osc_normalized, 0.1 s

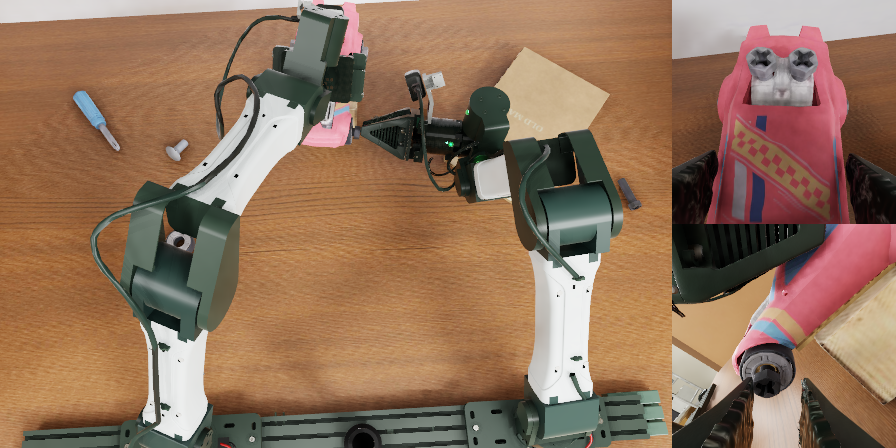R 454 -37 94, 19 98 -3, 66 -15 -74, 33. L 541 31 144, 71 -13 -70, -17 -98 0, 88. Camera 16 28 886, 33 -1 -94, -5 -100 -1

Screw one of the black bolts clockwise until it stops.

[0.001, 0.000, -0.003, -0.063, -0.305, 0.011, 0.28, 0.000, 0.000, 0.000, 0.000, 0.000, 0.000, -0.65]
